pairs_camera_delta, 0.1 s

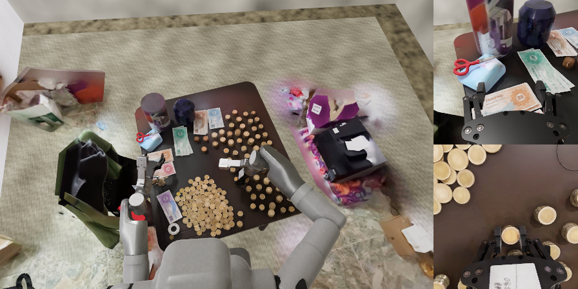R 97 163 1281, -33 40 86, 14 -88 46, 24. L -290 53 1251, 8 -74 67, 100 7 -5, 70. Camera 1238, -1 -47 -88

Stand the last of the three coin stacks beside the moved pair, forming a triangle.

R: position x=+0 y=-12 z=-19 rotation rx=+0.4 ry=-0.1 rz=+0.1 grip=-13
